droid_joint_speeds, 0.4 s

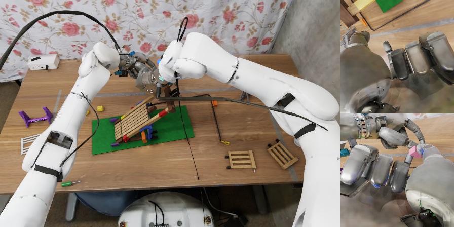R joints 20 -31 -69 -106 -128 73 -18, 632 6 274, 93 -3 -36, 19 -80 56, 11, tips -39 -155 235, -39 -176 238, -19 -147 138, 2 -149 134, 22 -157 126. L joints 6 14 32 -66 24 25 -55, 689 4 200, -36 -58 -73, 84 13 -52, 30, tips -73 149 226, -72 189 227, -35 155 127, -17 158 124, 2 165 116. Camera 33 -8 896, 56 -3 -83, -6 -100 0

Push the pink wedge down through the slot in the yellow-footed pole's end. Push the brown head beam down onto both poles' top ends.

[-0.07, -0.07, 0.03, -0.09, 0.21, -0.05, 0.32, 1.00, 0.000, 0.000, 0.000, 0.000, 0.000, 0.000, 0.000, 0.000, 0.000, 0.000, 0.000, 0.000, 0.000, 0.000, 0.000, 0.00, 0.00, 0.00, 0.00, 0.00, 0.00, 0.00, 0.68, 0.000, 0.000, 0.000, 0.000, 0.000, 0.000, 0.000, 0.000, 0.000, 0.000, 0.000, 0.000, 0.000, 0.000, 0.000]
